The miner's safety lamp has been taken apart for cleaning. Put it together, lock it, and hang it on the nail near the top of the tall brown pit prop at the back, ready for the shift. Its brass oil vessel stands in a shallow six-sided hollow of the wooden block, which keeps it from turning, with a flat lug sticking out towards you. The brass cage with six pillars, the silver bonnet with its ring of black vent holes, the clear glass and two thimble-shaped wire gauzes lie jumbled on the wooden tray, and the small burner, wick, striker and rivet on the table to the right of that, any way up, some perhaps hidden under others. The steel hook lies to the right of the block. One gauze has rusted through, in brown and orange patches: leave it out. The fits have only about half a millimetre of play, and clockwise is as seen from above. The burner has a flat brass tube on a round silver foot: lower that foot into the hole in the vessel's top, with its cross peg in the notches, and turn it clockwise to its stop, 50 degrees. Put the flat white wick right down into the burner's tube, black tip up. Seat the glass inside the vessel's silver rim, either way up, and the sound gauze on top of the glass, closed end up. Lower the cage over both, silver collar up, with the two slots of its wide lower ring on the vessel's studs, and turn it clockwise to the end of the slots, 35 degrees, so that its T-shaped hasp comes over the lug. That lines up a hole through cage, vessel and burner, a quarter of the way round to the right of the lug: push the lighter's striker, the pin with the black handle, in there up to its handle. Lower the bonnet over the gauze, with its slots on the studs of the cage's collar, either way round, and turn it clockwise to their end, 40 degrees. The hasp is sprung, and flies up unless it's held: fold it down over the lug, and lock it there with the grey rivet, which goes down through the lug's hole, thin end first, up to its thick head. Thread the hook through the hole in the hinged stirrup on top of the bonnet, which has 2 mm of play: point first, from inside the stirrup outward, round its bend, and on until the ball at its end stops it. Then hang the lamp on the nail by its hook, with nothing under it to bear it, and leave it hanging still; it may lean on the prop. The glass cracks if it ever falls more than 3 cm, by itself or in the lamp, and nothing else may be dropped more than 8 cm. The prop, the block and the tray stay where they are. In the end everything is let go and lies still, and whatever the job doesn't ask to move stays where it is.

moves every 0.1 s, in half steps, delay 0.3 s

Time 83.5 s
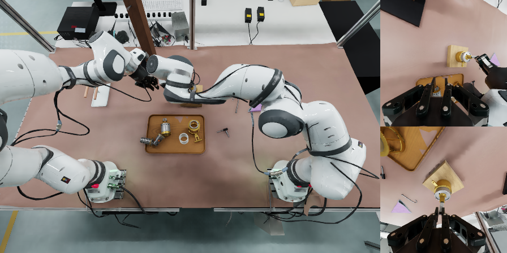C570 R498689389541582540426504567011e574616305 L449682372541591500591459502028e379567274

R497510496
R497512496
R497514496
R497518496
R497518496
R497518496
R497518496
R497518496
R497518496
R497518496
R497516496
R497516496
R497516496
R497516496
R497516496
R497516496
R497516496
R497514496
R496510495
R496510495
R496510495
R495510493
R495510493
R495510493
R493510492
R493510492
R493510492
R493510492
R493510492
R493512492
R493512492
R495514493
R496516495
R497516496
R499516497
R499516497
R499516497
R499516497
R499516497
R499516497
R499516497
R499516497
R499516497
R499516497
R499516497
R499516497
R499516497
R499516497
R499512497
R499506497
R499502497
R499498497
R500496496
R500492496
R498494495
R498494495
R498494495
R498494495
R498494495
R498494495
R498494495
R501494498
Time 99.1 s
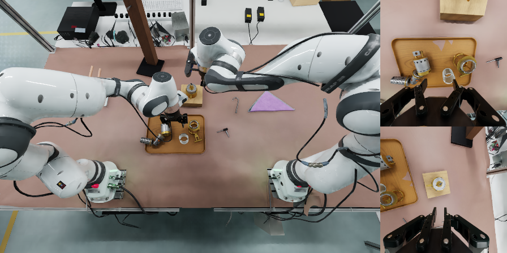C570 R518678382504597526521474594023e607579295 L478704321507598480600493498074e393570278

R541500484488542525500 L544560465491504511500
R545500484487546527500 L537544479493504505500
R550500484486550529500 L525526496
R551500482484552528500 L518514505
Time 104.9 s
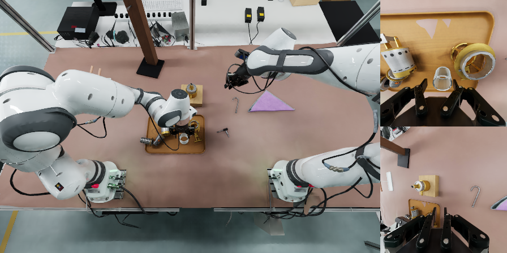C570 R549682373459591499591541502023e625568278 L485723311500597474600499498074e407579289

L510514494
L510512494
L510510494
L510504499
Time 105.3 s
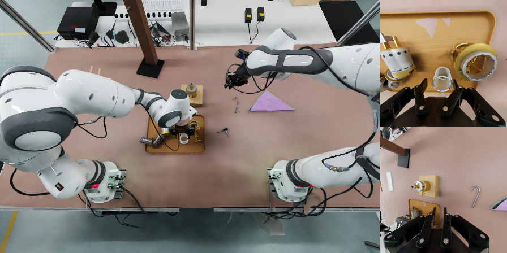C570 R549682373459591499591541502023e624568278 L485724311500597474600500499074e407579289

L509500500
L507496504500500500492
L503496502500500500492
L500498500499500502493
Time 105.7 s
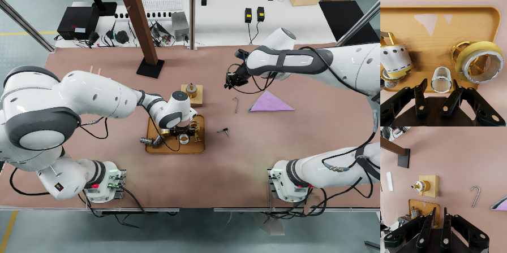C570 R549682373459591499591541502023e624568278 L486726310500596473600500501074e408580290

hold
L497500498
L497498498
L497498498
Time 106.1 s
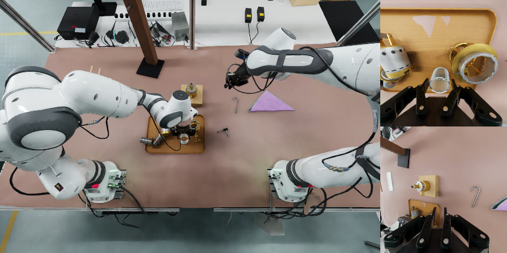C570 R549682373459591499591541502023e624568278 L487726311501596473600499501066e408580290

hold
hold
hold
hold
hold
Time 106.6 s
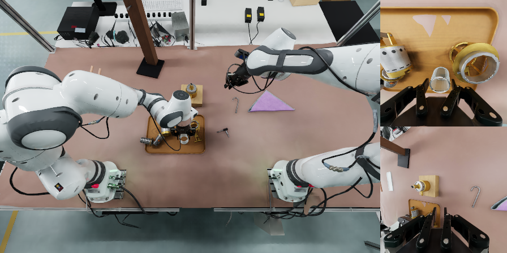C570 R549682373459591499591541502023e624568278 L487726311500596473600500501066e408580290

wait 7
L499500502501500498460
L499500502501500498460
L499500502501500498460
L499500502500502500460
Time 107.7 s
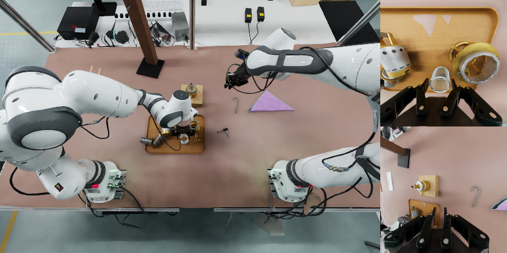C570 R549682373459591499591541502023e624568278 L487725310500596472600500501064e408580290

L499500502500502500460
L499500502500502500460
hold
hold
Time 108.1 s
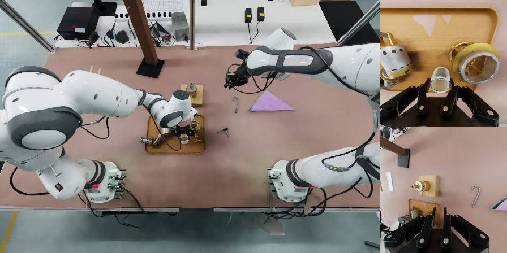C570 R549682373459591499591541502023e624568278 L487725311500596472600500501057e408580290

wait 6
L499492502
L499484502
L499468502
L497454501
L497432501
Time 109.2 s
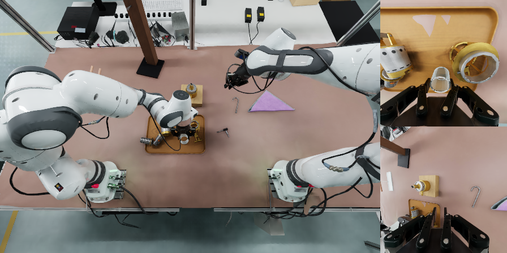C570 R549682373459591499591541502023e624568278 L487725311500596472600500501057e408580290

L497416498
L486406508497488510490
L476404519492476518490
L472410535489464528490
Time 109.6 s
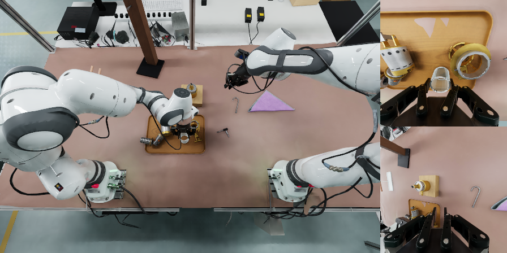C570 R549682373459591499591541502023e624568278 L487721311499596472600501500057e407579289

L473420549487460532490
L478428561488458534490
L483434568490456535490
L492442580494456536490
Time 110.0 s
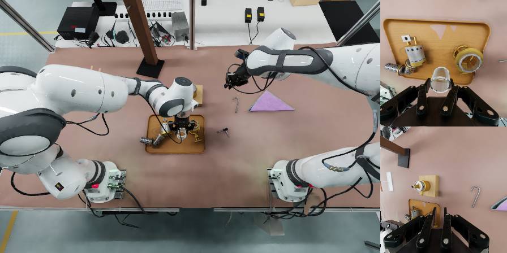C570 R549682373459591499591541502023e624568278 L484708314493594468599510509057e403576287

L499448589497454535490
L508456593502456529490
L516462596505458523490
L518468588506464517490
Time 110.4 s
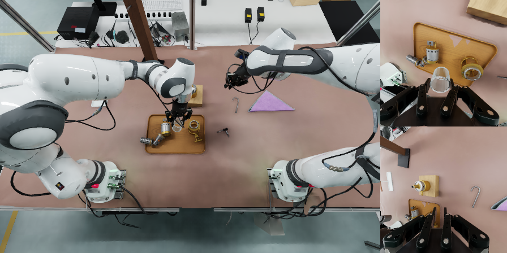C570 R549682373459591499591541502023e624568278 L479695326485590460591529530057e403578291

L523472586509466512490
L527474588513466510490
L527476591514466508490
L531478593514466503490
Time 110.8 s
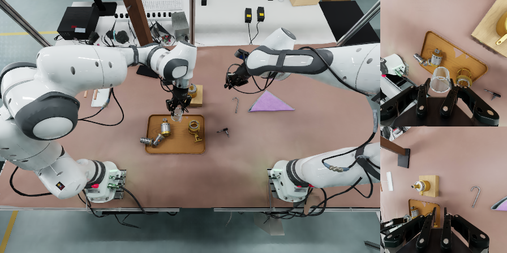C570 R549682373459591499591541502023e624568278 L480689337484590459582535545057e406582295

L534480595516466500490
L536482596516466495490
L542484597518468492490
L549484598518468487490
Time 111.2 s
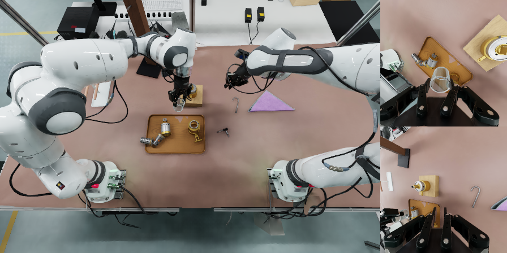C570 R549682373459591499591541502023e624568278 L483685352490592463572532562057e407585299

L552486593518468485490
L555486590517468482490
L558486589516468479490
L558486585514468478490
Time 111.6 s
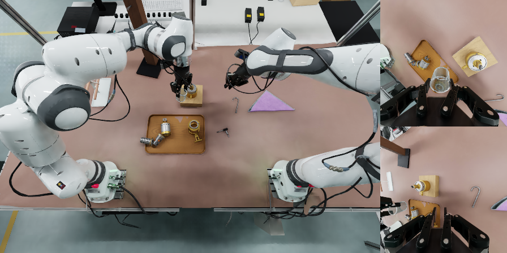C570 R549682373459591499591541502023e624568278 L486682364498595470565524572057e407586302

L560486586512468475490
L563488588511466472490
L561490584510468474490
L548506558506476481490
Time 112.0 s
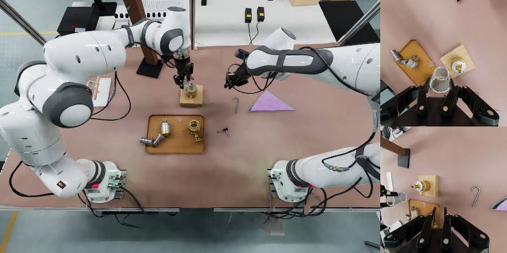C570 R549682373459591499591541502023e624568278 L491680378509598480557511581057e407588304

L537520532501484487490
L532526513499488490490
L527526506498490492490
L525520505498490492490
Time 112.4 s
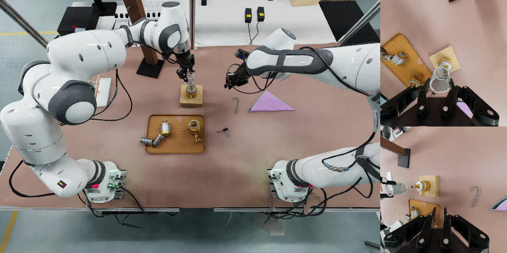C570 R549682373459591499591541502023e624568278 L496679389519597488549501587057e408590307

L522514501498492492490
L521508500498492492490
L521506500498492492490
L519504499499492493490
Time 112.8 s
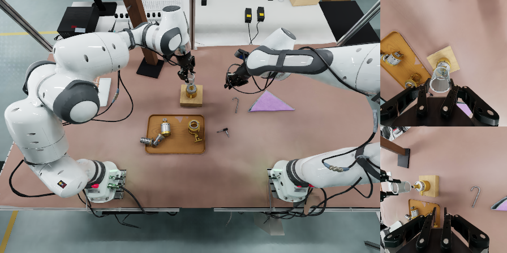C570 R549682373459591499591541502023e624568278 L497683390520597488548501588057e408592308

L519506499498492495490
L520506497498492495490
L518506496497492494490
L518506496498492495490
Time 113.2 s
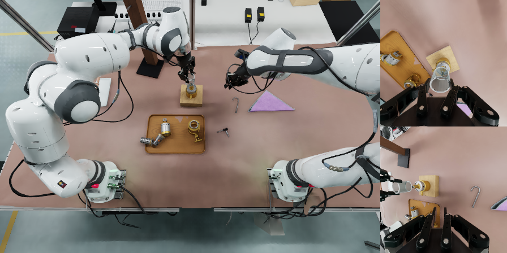C570 R549682373459591499591541502023e624568278 L498684390521597488547500588057e409592308

L518506496498492495490
L520508497499492493490
L520510497499492493490
L516516495498494495490
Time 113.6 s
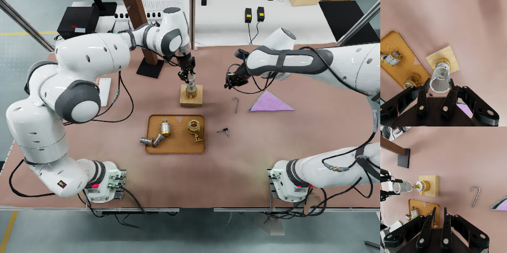C570 R549682373459591499591541502023e624568278 L497684390520597488547501588057e409592308

L512520495497494496490
L512524495497496496490
L514526496498496495490
L514526496498496495490
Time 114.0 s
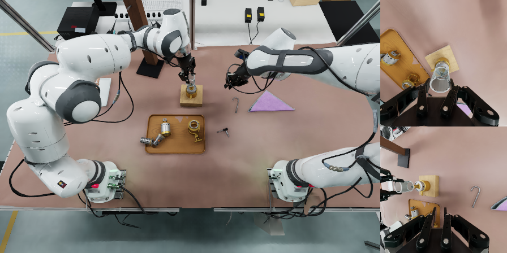C570 R549682373459591499591541502023e624568278 L498686390521597489546500589057e409593309

L513524493498496495490
L513518493498496495490
L513516493498496495490
L513516493498498495490
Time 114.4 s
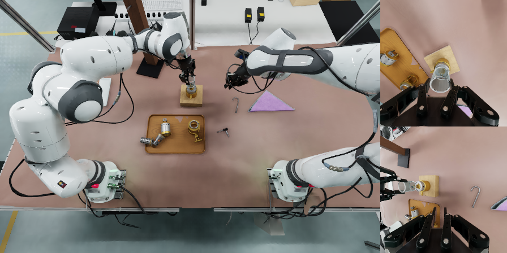C570 R549682373459591499591541502023e624568278 L498689391521597489546500589057e410594309

L513514493
L513514493
L515514494
L515510494
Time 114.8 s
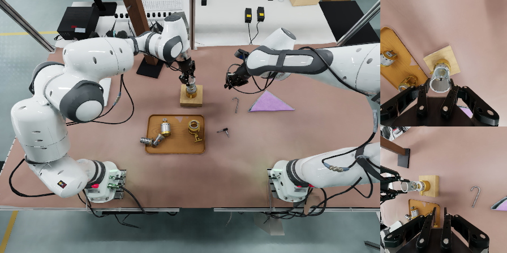C570 R549682373459591499591541502023e624568278 L498692390521597489545500589057e410594310

L513506493
L513502493
L513500493
L513500493
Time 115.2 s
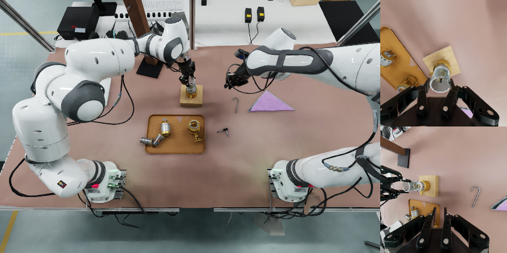C570 R549682373459591499591541502023e624568278 L498694391521597489545501589057e410595310

L513500493
L510500494
L505500496
hold
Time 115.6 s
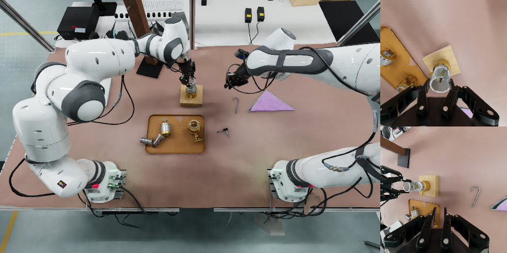C570 R549682373459591499591541502023e624568278 L499694390522597489545500589057e410595310

hold
hold
hold
hold
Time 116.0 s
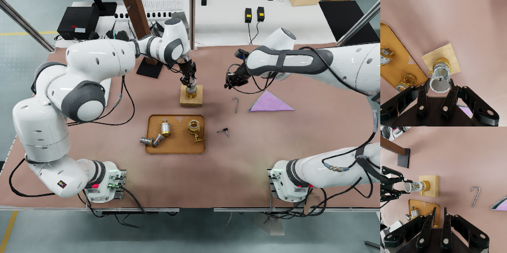C570 R549682373459591499591541502023e624568278 L500694390524596488545500589057e410595310

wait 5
L498500499
L498504499500498500490
L498508499
L498510499
L498508499
L500506500
hold
hold
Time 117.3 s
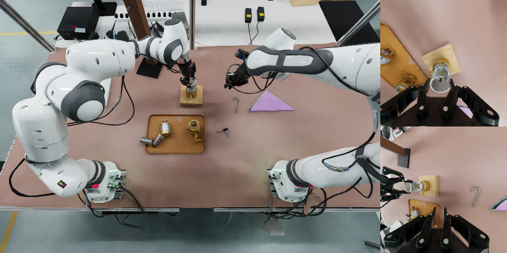C570 R549682373459591499591541502023e624568278 L500695390524596488545500590057e410595310

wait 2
L503502499
L503504499
L502506501
L502506501
L502506501
L502506501
L502506501
L502508501
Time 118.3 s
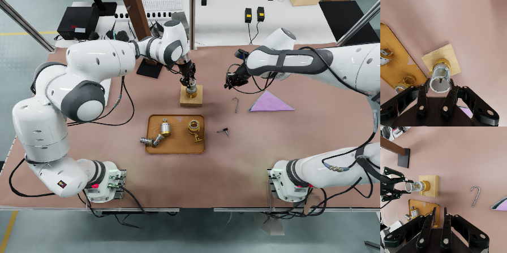C570 R549682373459591499591541502023e624568278 L499696390524596489544500590057e410595310

L502508501
L502510501
L502510501
L502512501
L502512501
L502512501
L500510500
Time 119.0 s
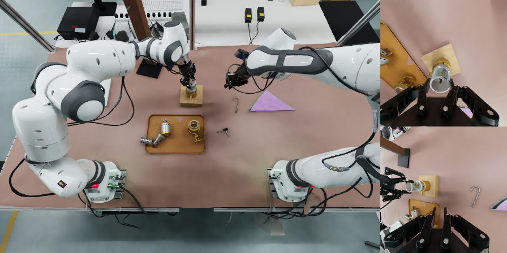C570 R549682373460591499591540502023e624568278 L500696390524596489544499590057e410595310

L500510500
L500510500
L500508500
L500506500
L500504500
L500504500
L500504500
L500504500
L500504500
L500504500
L500504500
L500504500
L500504500
L500504500501500503515
L500504500501500503515
L500504500501500503515
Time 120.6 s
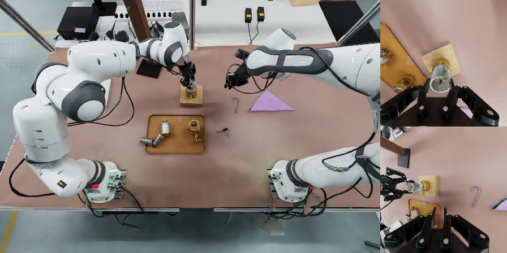C570 R549682373460591499591540502023e624568278 L500697390524596489544499590057e410595310

L501502503501500503509
L502490505
L501480510
L498480508
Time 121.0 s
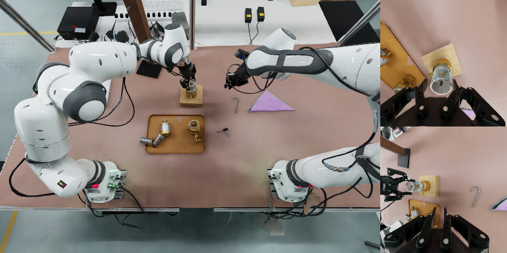C570 R549682373460591499591540502023e624568278 L500699389524596488544501590072e411596310

L495486504
L491492500
L492496498
L493498496
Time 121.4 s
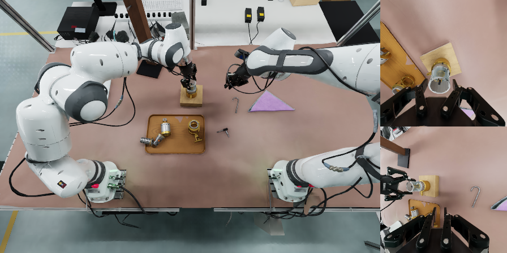C570 R549682373460591499591540502023e624568278 L501698390524596488544500590072e411596311

L493478496
L490460497499498497500
L487446499
L486438501
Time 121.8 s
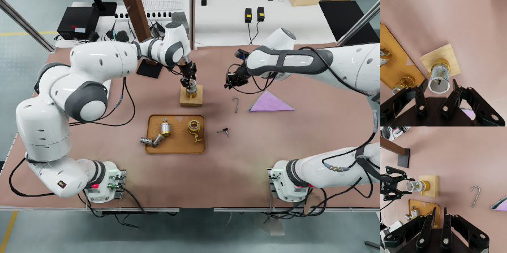C570 R549682373460591499591540502023e624568278 L500698390523597489544500590072e411596310

L470452484500516496500
L457468467499532493500
L445490451501546489500
L435504439501552487500
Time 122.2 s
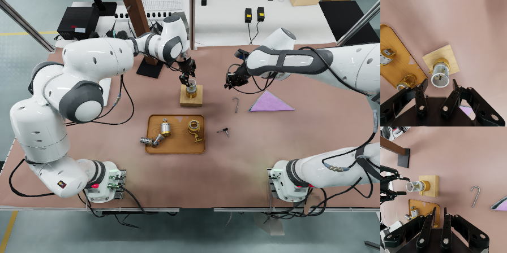C570 R549682373460591499591540502023e624568278 L499689391523597489545499590072e409592308

L436510430500554484500
L438512427500554479500
L444510428501554478500
L447510427502554476500
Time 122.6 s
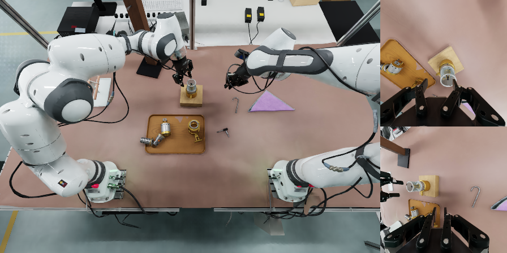C570 R549682373460591499591540502023e624568278 L490688385522596485565498576072e404587306

L448510428503552474500
L450510429504552472500
L450512429504550472496
L451512432504550472500
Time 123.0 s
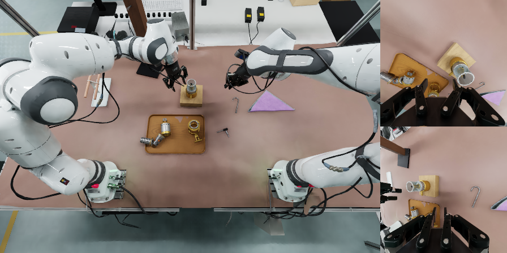C570 R549682373460591499591540502023e624568278 L481690378522595479581494558072e398582302

L451512432505550471495
L452512434505550471500
L452512434506548469500
L451512436508548470500
